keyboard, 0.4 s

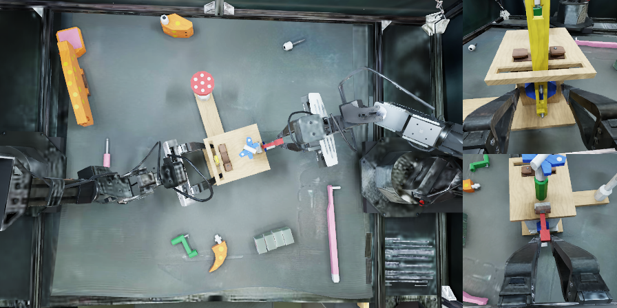R 156 711 68, -68 71 -18, -24 2 97, 11. L 11 773 25, 93 26 28, 29 0 -96, 59. Camera 846, 6 100 5, 100 -6 0

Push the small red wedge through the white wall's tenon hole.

R> a2 w1 x11 L> x59
